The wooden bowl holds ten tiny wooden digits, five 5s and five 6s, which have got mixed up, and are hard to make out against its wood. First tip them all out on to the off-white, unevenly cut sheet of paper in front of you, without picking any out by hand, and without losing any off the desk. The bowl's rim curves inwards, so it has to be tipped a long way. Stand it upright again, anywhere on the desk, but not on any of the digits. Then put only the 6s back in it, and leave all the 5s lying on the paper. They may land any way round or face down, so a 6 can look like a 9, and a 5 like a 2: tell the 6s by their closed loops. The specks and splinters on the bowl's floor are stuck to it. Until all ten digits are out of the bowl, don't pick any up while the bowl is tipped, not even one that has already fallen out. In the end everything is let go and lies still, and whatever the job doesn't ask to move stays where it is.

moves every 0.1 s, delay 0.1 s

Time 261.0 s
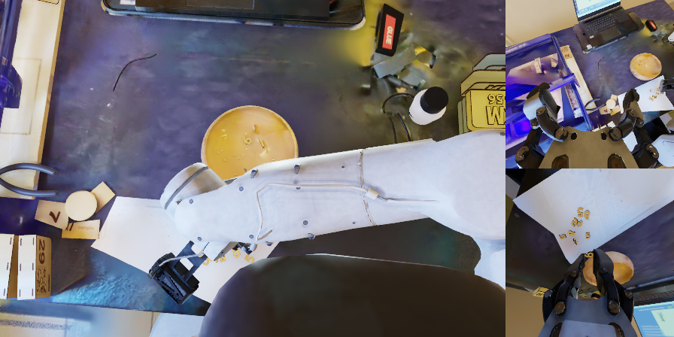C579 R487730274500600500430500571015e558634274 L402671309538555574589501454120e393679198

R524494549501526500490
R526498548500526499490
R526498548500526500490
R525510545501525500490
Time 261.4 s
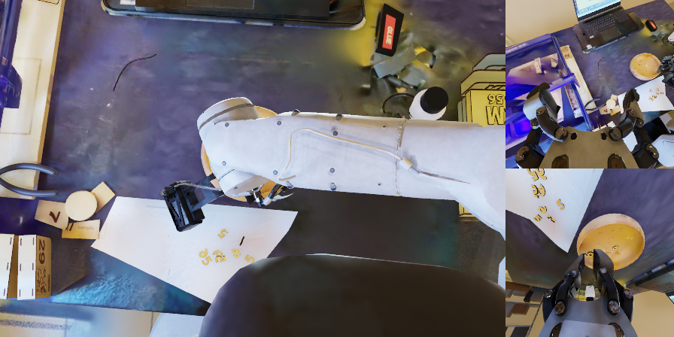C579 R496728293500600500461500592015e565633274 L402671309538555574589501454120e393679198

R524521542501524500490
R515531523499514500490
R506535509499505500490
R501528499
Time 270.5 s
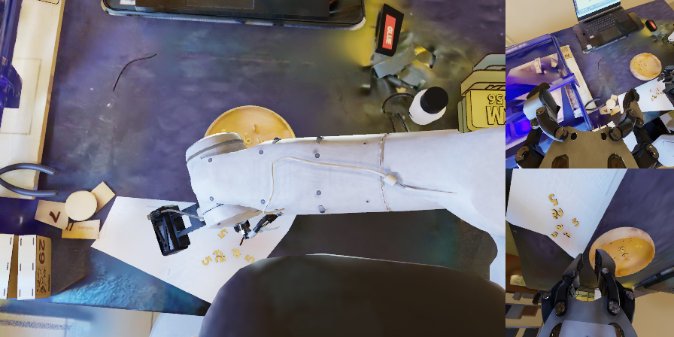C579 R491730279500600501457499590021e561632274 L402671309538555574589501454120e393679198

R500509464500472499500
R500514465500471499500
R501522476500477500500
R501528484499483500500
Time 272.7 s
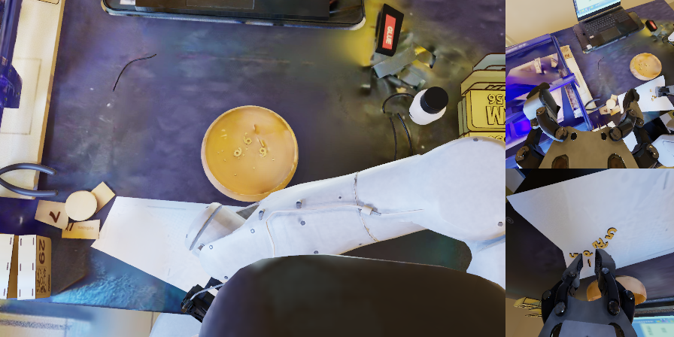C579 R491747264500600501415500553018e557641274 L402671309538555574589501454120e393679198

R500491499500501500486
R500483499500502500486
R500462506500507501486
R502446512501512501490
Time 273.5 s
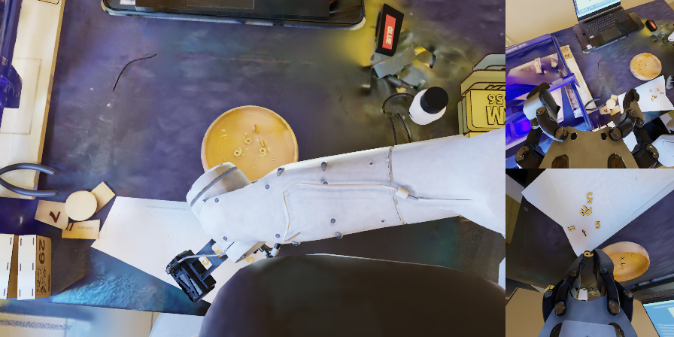C579 R494729274500600500436500577015e563630274 L402671309538555574589501454120e393679198

R513498547501526500490
R512499546501526500490e508509500
R512511543500525500490e503516501
R510521539500524501490
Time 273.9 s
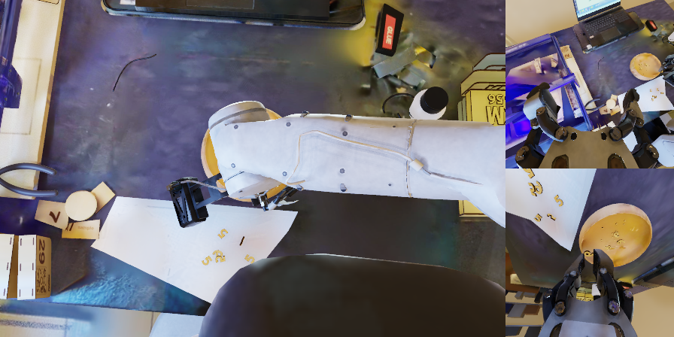C579 R498728293501600501469499595015e566632274 L402671309538555574589501454120e393679198

R508531523499514500490
R502535507499505500490
R500529499
R501520498
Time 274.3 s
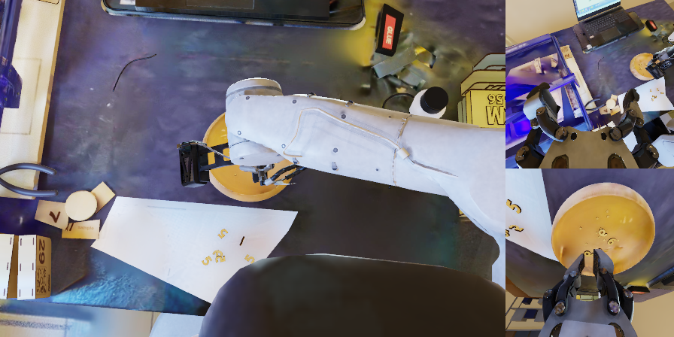C579 R500740301500600501486499599015e565639274 L402671309538555574589501454120e393679198

R500509500
R500503500
hold
hold
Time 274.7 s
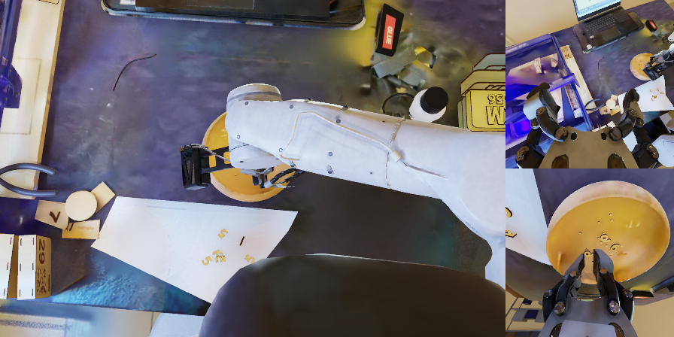C579 R500744301500600500487500599015e564642274 L402671309538555574589501454120e393679198

hold
R500500500500499500514
R500500500500499500511
R500500500500500500507
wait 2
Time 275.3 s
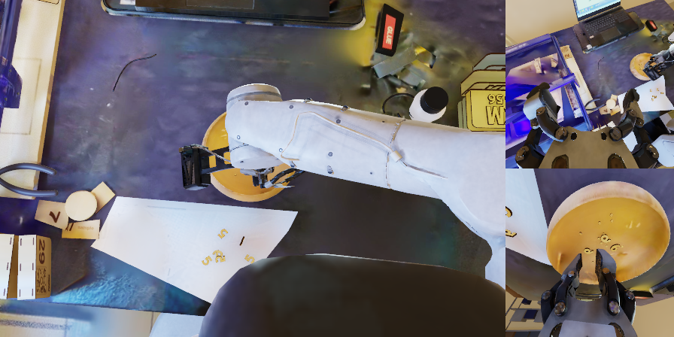C579 R500744301500600500486500599024e564642274 L402671309538555574589501454120e393679198

hold
R500486500500503500500
R500473500500505500500
R494462489501514500500
R490459475501523500500
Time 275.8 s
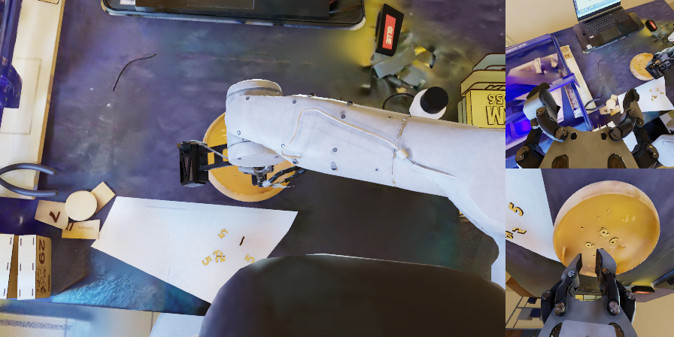C579 R500739300501600500490500599024e565639274 L402671309538555574589501454120e393679198

R483475458500525501500
R481492452500527501500
R481501445499527500500
R479503443499527500500
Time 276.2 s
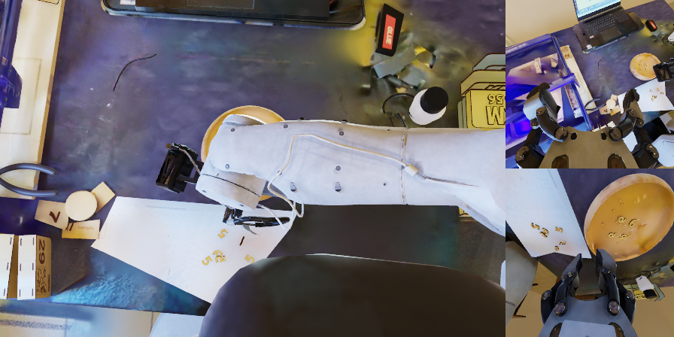C579 R494729284501600502536498593024e566636274 L402671309538555574589501454120e393679198

R479508445499527501500
R479512447498527501500e485526497
R485523461498520501500e484520497
R491530476499514501500
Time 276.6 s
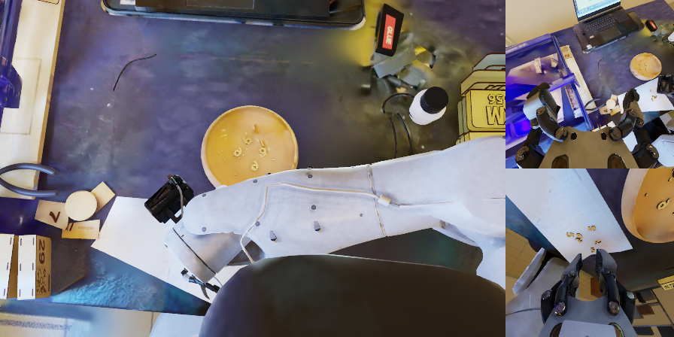C579 R487733263501600501571499571024e560644274 L402671309538555574589501454120e393679198

R500528490500509499500
R503522503502506499500
R502511503501503499500
R501503499
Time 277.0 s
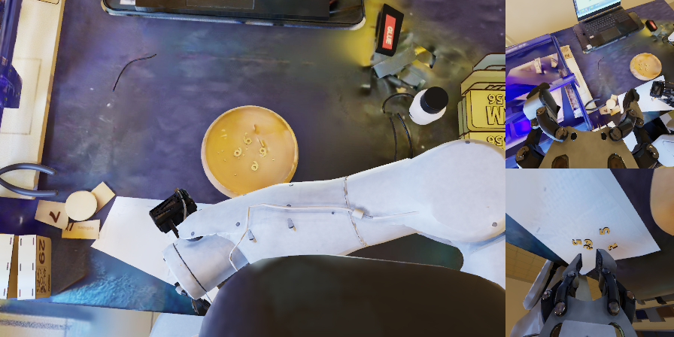C579 R485743259500600500579500562024e555644273 L402671309538555574589501454120e393679198

hold
hold
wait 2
R499506500
R499511499
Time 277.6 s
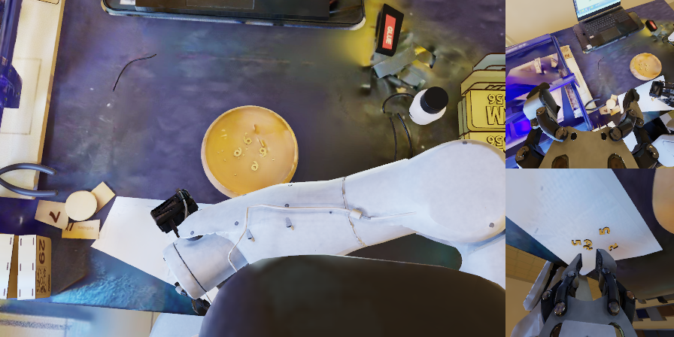C579 R486744259501600500579499561024e554644273 L402671309538555574589501454120e393679198

R499511498
R499509498
R499505499e494495500
R500502499e495493500
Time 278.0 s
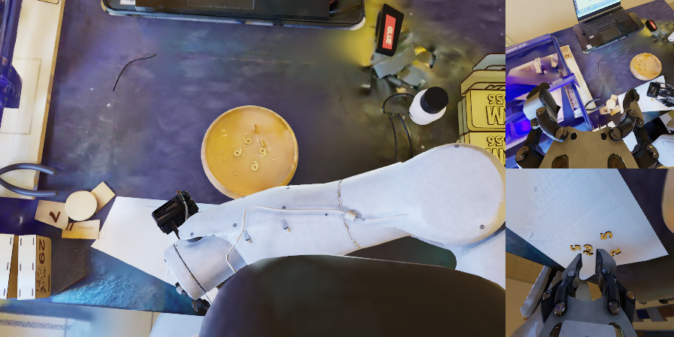C579 R485747259501600500579500561024e553646273 L402671309538555574589501454120e393679198

hold
hold
hold
hold
R501501500500500500476
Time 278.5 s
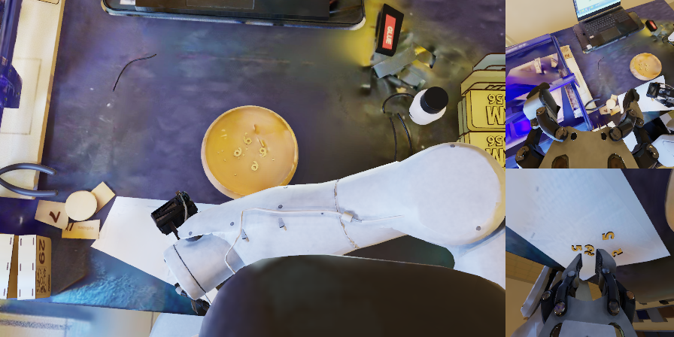C579 R485747259500600500579500561024e552644273 L402671309538555574589501454120e393679198

R501500500500500500476
R501496500500500500485
R501492500500500500485e496485501
R500484497500500500485e497480501
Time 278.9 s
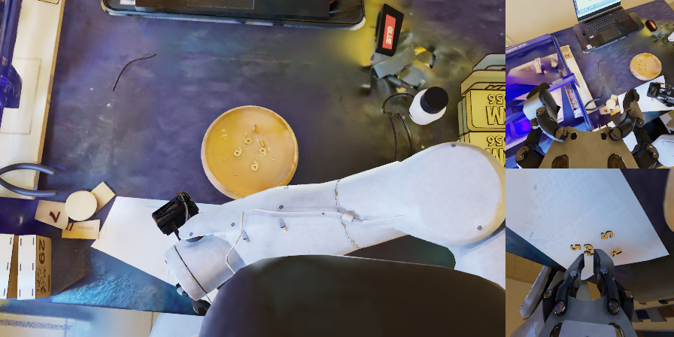C579 R486747258501600500579500561016e552643273 L402671309538555574589501454120e393679198

R500479496
R499490488
R500503484
R500511487e493500499
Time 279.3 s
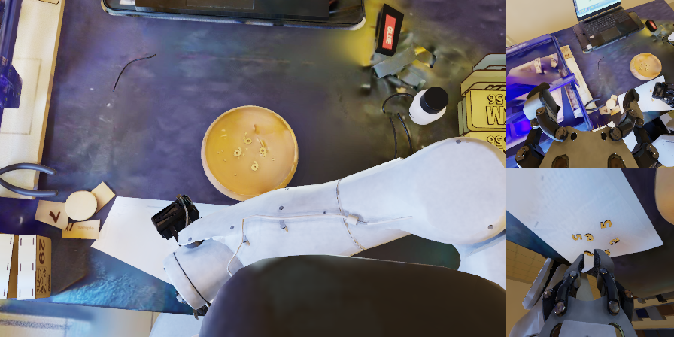C579 R486743256501600501579498561016e552639273 L402671309538555574589501454120e393679198

R500512494
R499508501
R498506500
R497503499e494494499
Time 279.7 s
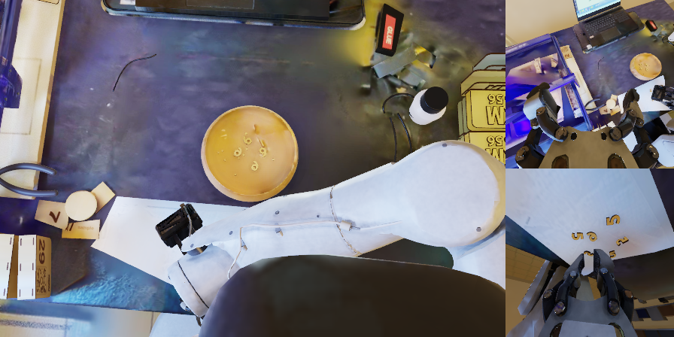C579 R487747254501600500579499561016e550639273 L402671309538555574589501454120e393679198

R497500499e494492499
hold
hold
R498499500
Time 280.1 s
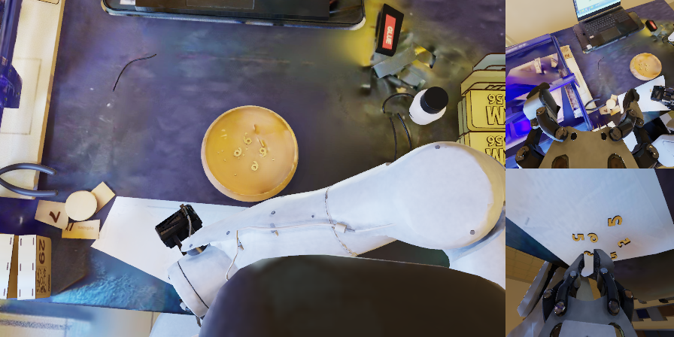C579 R487747254501600500579499562016e548638272 L402671309538555574589501454120e393679198

R498499500
R498499500
hold
R499499500500500501514
R499499500500500500506
R500500499
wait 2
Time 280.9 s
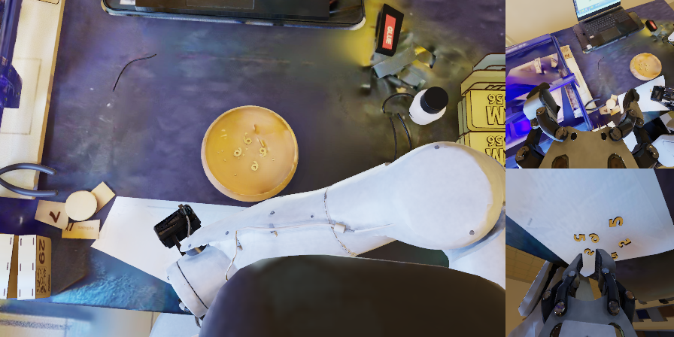C579 R486747254501600500579499562022e548637272 L402671309538555574589501454120e393679198

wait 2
R500492500500498500500
R500485501500496501500
R498487506501484502500
R497493509501474502500e486468495
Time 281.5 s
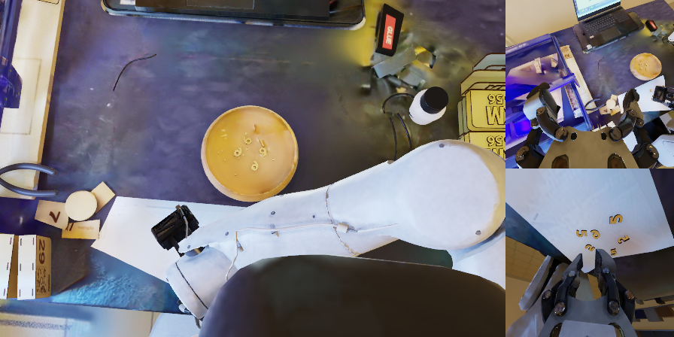C579 R486744253500600499574501567022e548634272 L402671309538555574589501454120e393679198

R500498512503470501500
R500500515503470501500
R501501514503471501500e499495499
R500502514503471502500e505502502
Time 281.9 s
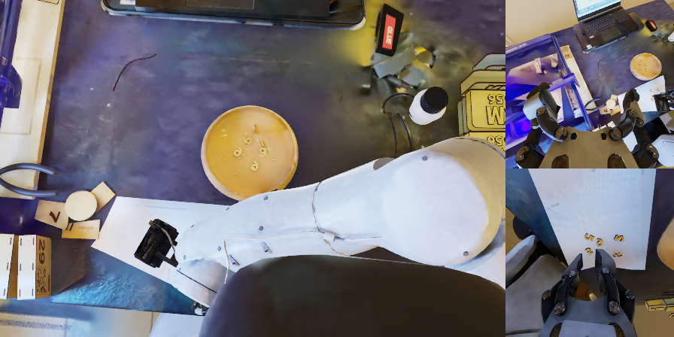C579 R484743257496600500538501592022e543624270 L402671309538555574589501454120e393679198

R498502509500472502500
R499502510501471501500
R499501511502477501500e506505503
R500501508502484501500e512512505
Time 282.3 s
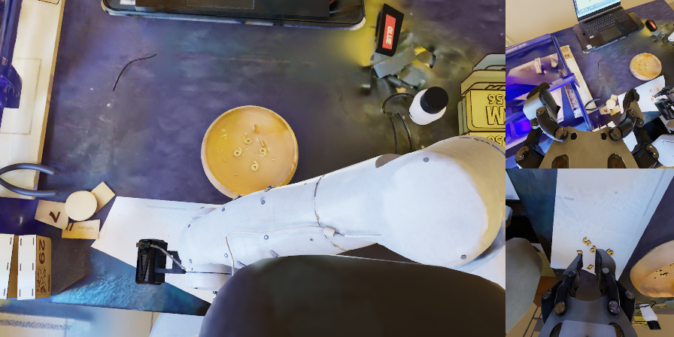C579 R483743261493600500496500600022e543624270 L402671309538555574589501454120e393679198

R499501501500493501500
hold
hold
hold
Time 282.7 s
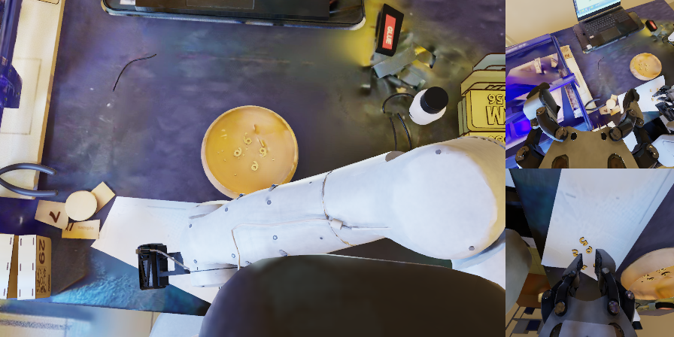C579 R483743262492600500486499599022e545627271 L402671309538555574589501454120e393679198

R501506501
R501512501
R501512501e508519503
R501509499e511521504
R499505498
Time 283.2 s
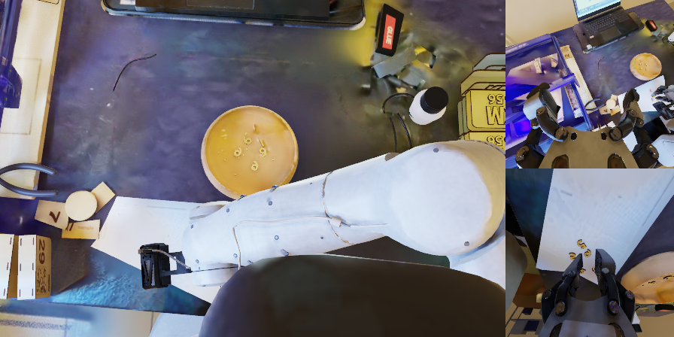C579 R483747263493600500485498599022e546630272 L402671309538555574589501454120e393679198

R499501499
hold
hold
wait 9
R501501499500500500478
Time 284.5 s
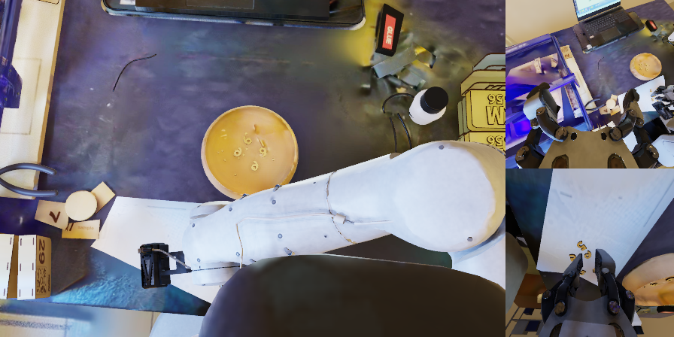C579 R483747263492600500486499599022e548633272 L402671309538555574589501454120e393679198

R501501499500500500478
R501491500500500500490
R501482500500500500490e514500503
R501461507500500500490e521489503
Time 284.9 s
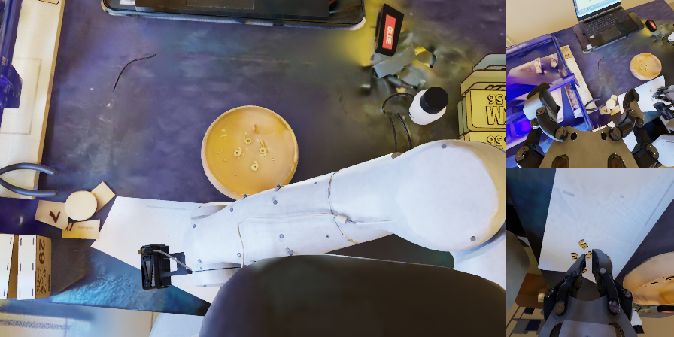C579 R484746262493600500486499599011e549631272 L402671309538555574589501454120e393679198

R501445511
R506456535501500499490
R512475554502500497490
R516490565502502496490
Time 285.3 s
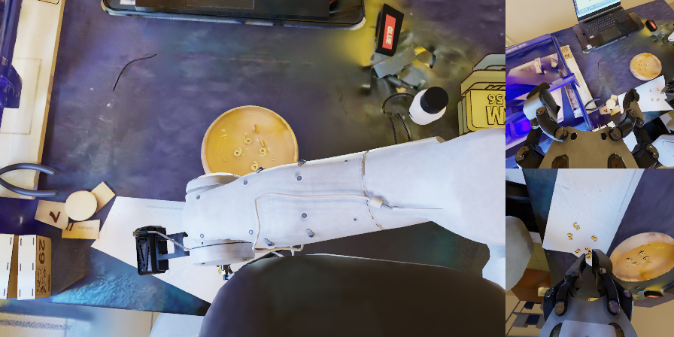C579 R486729271494600499485500599011e556626273 L402671309538555574589501454120e393679198

R517496565501502496490e507509502
R517509561501502497490e502519502
R514520554501502498490
R509530531
